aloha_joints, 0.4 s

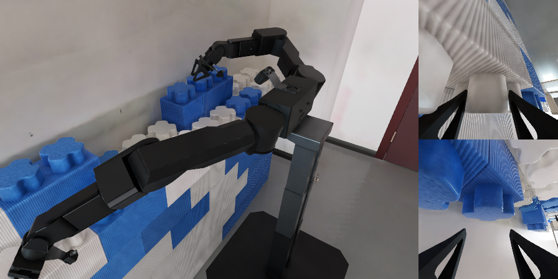R joints -107 43 96 -108 77 18 -48, 489 -99 1154, 49 49 -72, -70 71 0, 70. L joints -78 -108 19 33 -37 8 32, 367 829 935, 39 38 -84, -70 72 1, 66. Camera -274 885 1640, 47 -68 -56, -82 -57 0
[-1.368, -1.894, 0.325, 0.580, -0.649, 0.140, 0.557, 0.66, -1.872, 0.752, 1.677, -1.878, 1.341, 0.317, -0.838, 0.70]

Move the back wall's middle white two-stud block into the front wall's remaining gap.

[-1.285, -1.877, 0.305, 0.623, -0.712, 0.103, 0.568, 0.68, -1.853, 0.737, 1.686, -1.877, 1.355, 0.336, -0.815, 0.72]
